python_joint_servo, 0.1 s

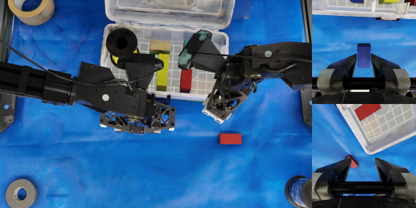R joints 0 -2 27 1 64 32, 3 -146 126, 0 2 -100, 83 -56 -1, 51. L joints -7 18 4 0 68 -95, -56 46 101, 0 2 -100, -5 -100 -2, 26. Camera -159 6 787, 21 0 -98, 0 -100 0
right.servo_j([-0.007, -0.043, 0.478, 0.014, 1.122, 0.566])
right.gripper.move(0.051)
left.servo_j([-0.124, 0.319, 0.078, -0.006, 1.194, -1.650])
left.gripper.move(0.026)

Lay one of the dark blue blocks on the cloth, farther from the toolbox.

right.servo_j([-0.057, 0.024, 0.392, 0.010, 1.150, 0.660])
left.servo_j([-0.200, 0.349, 0.044, -0.008, 1.171, -1.735])
left.gripper.move(0.014)
